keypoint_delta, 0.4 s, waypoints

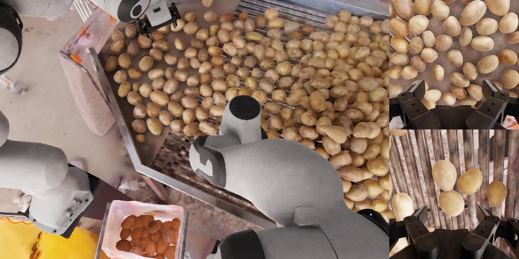R 112 900 273, 0 100 0, -52 0 -86, 76. L -114 812 686, 8 99 13, -92 13 -38, 85. Camera 995, 0 93 36, 100 0 0

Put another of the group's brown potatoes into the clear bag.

R497560506501501503497500495 L500500500
